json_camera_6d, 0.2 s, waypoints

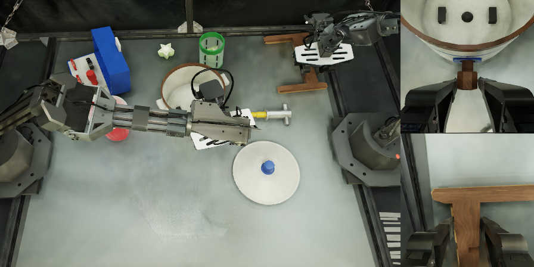R 320 -177 924, -2 25 97, -100 7 -4, 34. L 33 1 819, -20 1 98, 90 -39 19, 27. Camera 778, 0 -44 -90
{"right": {"position": [0.320, -0.177, 0.924], "rotation": [0.074, 0.966, -0.247, -0.997, 0.068, -0.035], "gripper": 0.034}, "left": {"position": [0.033, 0.001, 0.819], "rotation": [-0.387, -0.919, -0.075, 0.899, -0.394, 0.190], "gripper": 0.027}}

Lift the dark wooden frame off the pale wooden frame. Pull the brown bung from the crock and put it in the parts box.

{"right": {"position": [0.320, -0.177, 0.924], "rotation": [0.075, 0.966, -0.247, -0.997, 0.068, -0.035], "gripper": 0.000}, "left": {"position": [0.038, 0.013, 0.812], "rotation": [-0.385, -0.920, -0.067, 0.903, -0.391, 0.181], "gripper": 0.000}}
